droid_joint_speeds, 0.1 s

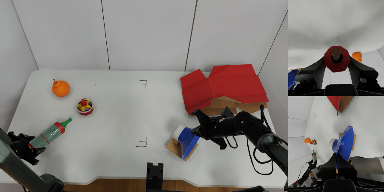R joints 12 63 -35 35 41 28, 228 -168 187, 35 49 -80, -48 -63 -60, 2. L joints 68 104 -35 -60 50 -19, 226 443 64, 58 -35 -74, 65 74 16, 56. Camera -235 9 980, 62 1 -79, 2 -100 0

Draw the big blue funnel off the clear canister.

[-0.75, -0.21, 0.11, 0.08, 0.23, -0.24, 1.00, 0.05, 0.09, 0.02, -0.17, -0.14, 0.07, 0.85]
